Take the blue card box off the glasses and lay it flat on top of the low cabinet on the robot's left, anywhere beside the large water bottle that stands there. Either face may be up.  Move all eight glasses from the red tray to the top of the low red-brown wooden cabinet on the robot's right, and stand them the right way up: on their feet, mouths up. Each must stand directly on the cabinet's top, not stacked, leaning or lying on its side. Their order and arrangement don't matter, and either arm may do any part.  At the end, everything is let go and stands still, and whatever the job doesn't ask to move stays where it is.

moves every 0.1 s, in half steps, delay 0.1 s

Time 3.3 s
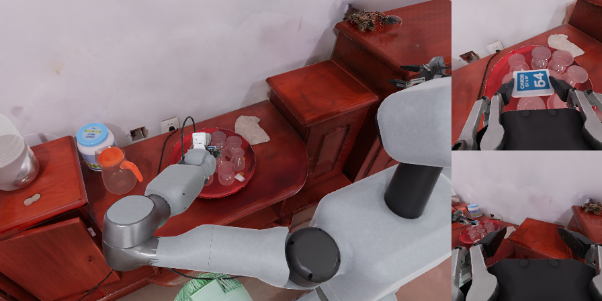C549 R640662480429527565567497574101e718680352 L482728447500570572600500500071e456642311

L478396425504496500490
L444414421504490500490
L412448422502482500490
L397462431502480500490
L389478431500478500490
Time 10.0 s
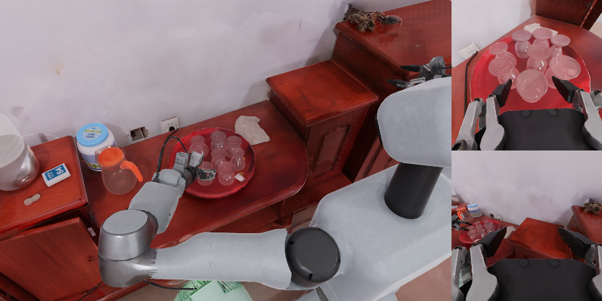C549 R639661481429525565567499574101e720675353 L481744438529565570592500461071e455643310

R409524512481492529500 L496504500500500500479
R395524513474488549500 L498504500498500500485
R399526519469488555500 L498480500498500500484
R405528519467490556500 L498454498498500502484
R407528522469490557500 L500406502
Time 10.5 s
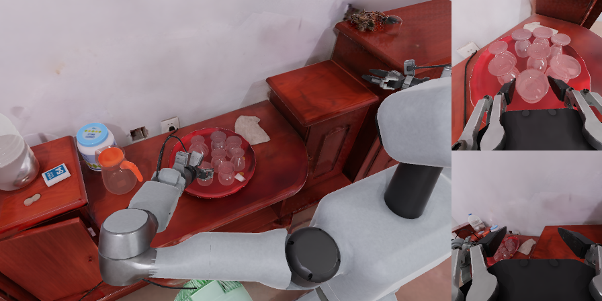C549 R613663485416505554551541576101e720668368 L481741438528567569592500462066e455642309

R407534522467490554500 L504374506
R407536522467490552494 L519360525506500496490
R407536522467490552494 L536364538506500492490
R407544524466490550494 L560384553513498473490
R407554524466490548500 L571400563518496455490
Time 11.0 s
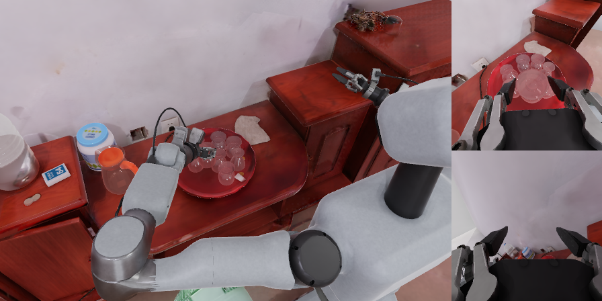C549 R587664490418468547504579561095e709653402 L490708446537558573592488463066e456639305

R401560521468490545500e374502654 L571432562515494447490
R393562519470490543500e411608596 L571440565517492443490
R423544522478498531500 L575448564517494441490
R441536523485502519500e458588532 L575452564517494441490
R473530517492504506500 L575454566517494443490
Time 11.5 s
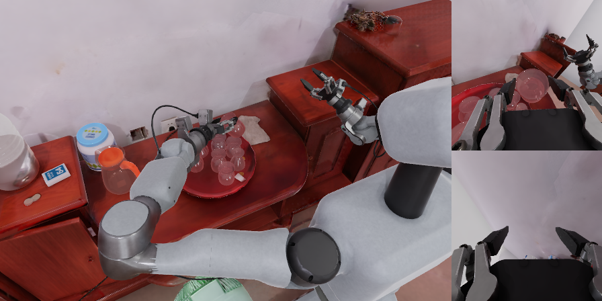C549 R567670492424455546479585548095e692653425 L507693461552524582579450465066e456643316

R499522514494506500500 L579454564517494443490
R506520510496504500500 L579452564517494441490
R506518506 L579452564517494441490
R506518506496504498500 L579450564517494441490
R504518506496504498500 L581450564517494441490
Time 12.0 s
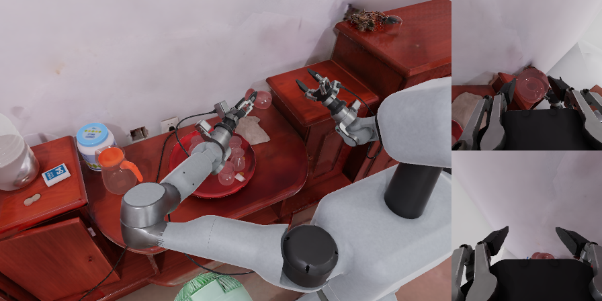C549 R567671494424455547480585548095e690657426 L529679480546478586541419458066e461658339

R502512504 L577450564514494449490e547560600
R502508502 L573452562512496457490e553550595
R502504502 L556460547509498476490
L537472532504498490490
L509482518
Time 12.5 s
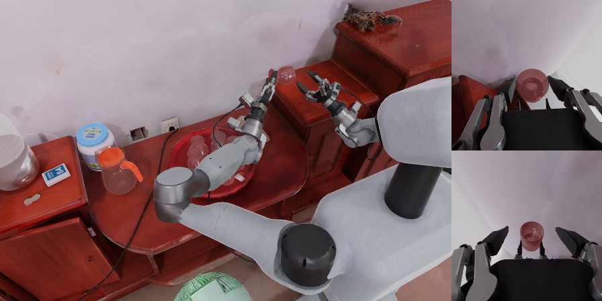C549 R567672494424456548480586547095e690658426 L543670491536462585520414453066e469669356

L504490506
L496496502
L496494502
L498494500
L498494500
L498494500
L498496500
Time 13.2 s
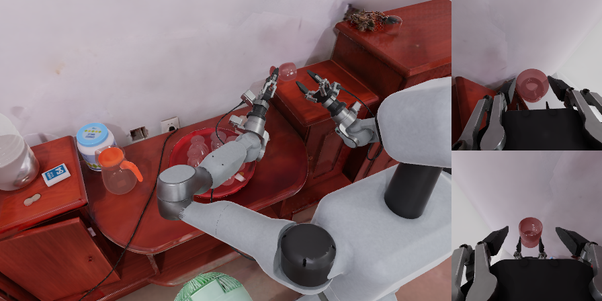C549 R567672494424456549480586547095e689658426 L543670492536461585520414452066e470669357

hold
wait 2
R478492501
R458486504
R436476501
R430474505
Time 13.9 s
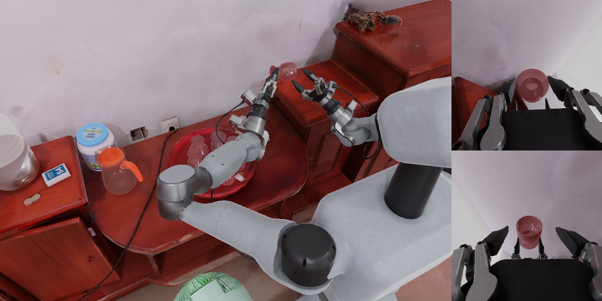C549 R560670495425456549481586547095e686659428 L543669492536461585520415452066e470669357

R446482501500498502480
R466488500500498502480
R484498501500500500460
R490496500500500500463
R496498500500500500474
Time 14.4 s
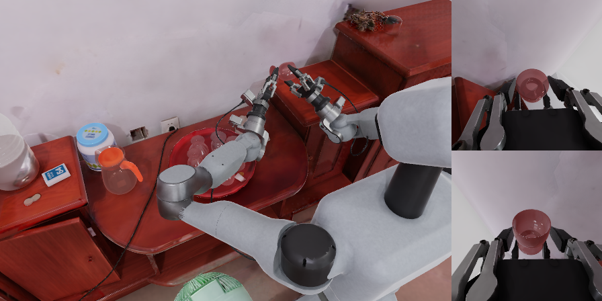C549 R552668495425456548480586547061e681661432 L543669492535461585520414453066e470669357

R496500500500500500482
R498500500500500500482 L504500500500502500524
R500500500500500500482 L506500500500502500524
R527502513500500498490 L479504485500500500519
R555502527 L450510468500500502505
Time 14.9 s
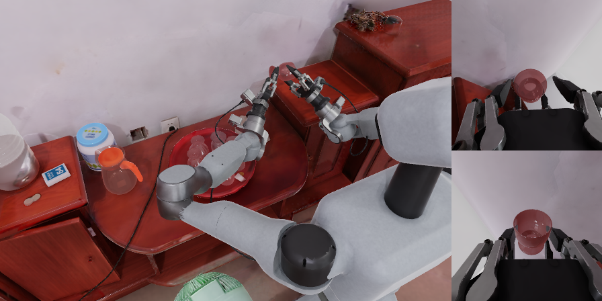C549 R553668496424457548480586546061e683659430 L542668491536460584520415451088e468667353

R579516560505506478490 L429542444491500518500
R584528578510508458490 L429570427482500535500
R590526592513514447490 L440582423478500549500
R582528592515514441490 L454584426475500557500
R576522588515514443490 L459582428475500559500e478410427
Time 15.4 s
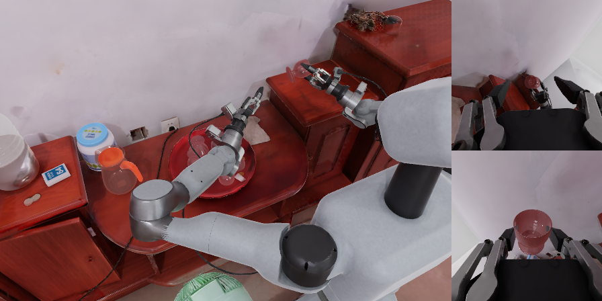C549 R574679517416489553523581553061e695651422 L524686472546491588554423465089e458653333

R580524590515514441490 L459580428475502559500e485418429
R578526588513514441490 L459582428473502559500
R580524592513516443490 L455580428475500557500
R576524590515514443490 L460578426475500557500
R576526590515512441490 L458580426475500559500
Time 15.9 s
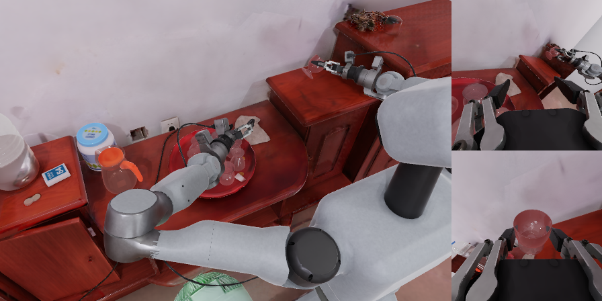C549 R592689537426524563565553555061e697644420 L514706456541532586585453477089e456639318

R576526590513512441490 L459578428475502559500
R576526592513514441490 L459580428475500557500
R576534590513514445490e460486532 L461576428480500551500
R574540590510512448490e452494538 L466576426480502543500
R566552579505508470490 L475560443487500523500
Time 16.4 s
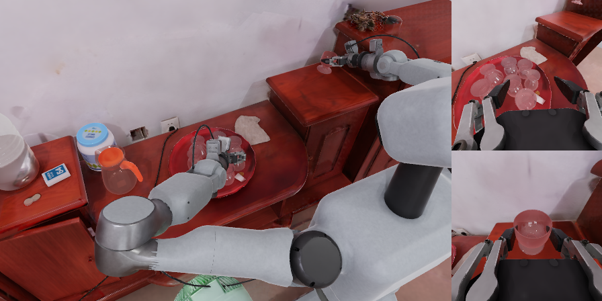C549 R612701562455550574586504550061e688641427 L502727437516564575598498481089e456632310

R555554571503504488490 L482544459496500508500
R548566550500502494490 L489526477
R532560536 L497516488
R515544521 L500506496
R507532514 L500504498
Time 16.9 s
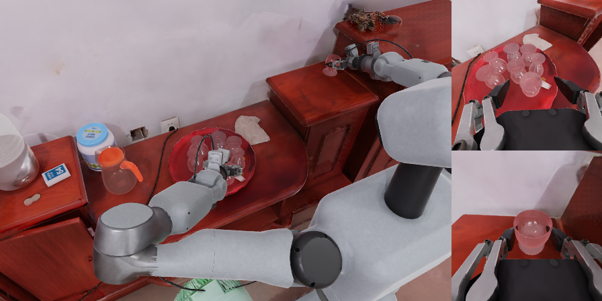C549 R620714571458551575587500549061e680644433 L501731433514565575598500481089e456633308

R502512508 L498504498
R500508500 L498506496
R500508496 L500504498
R500508496 L500504498
R500508498
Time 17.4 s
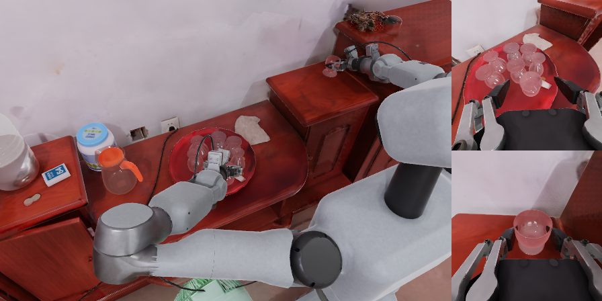C549 R620714573458550575587500549061e678646434 L501731433514565574598500481089e456633308

R500508498
R500508496
R500508496
R500506498
R500506498
R500506498
R500506498
R500506498
R500506498
R500506498500500500528 L500516508
R500506498500500500528 L501534518
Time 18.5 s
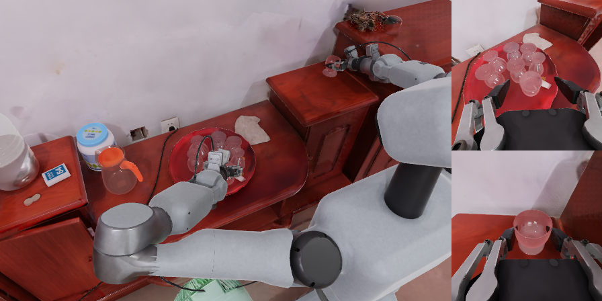C549 R620716572458551575587500549065e678646434 L501733433514565574598500481089e456633310

R498498500500500500523 L499550526
R500482506502502502507 L499556530
R498482506 L499544522498498502492
R498490504 L497528514498498502492
R511474483 L500512510500500500463
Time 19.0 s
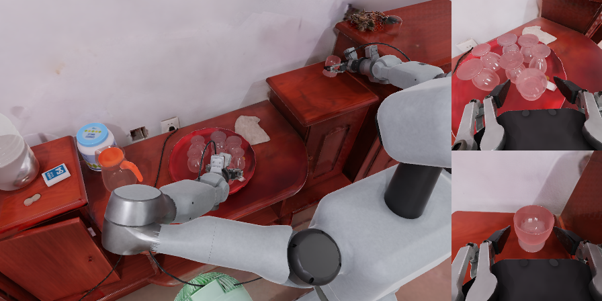C549 R621715571458551575587500549087e683644431 L502744439514566574598500481077e456636322

R522456461 L496506506502500500467
R527432431500498504500 L496500506502500500478
R516420409498496508500 L496500504500500500484
R477422401495492530500 L498476500500500500484
R435434399491488552500 L498454498500500500484
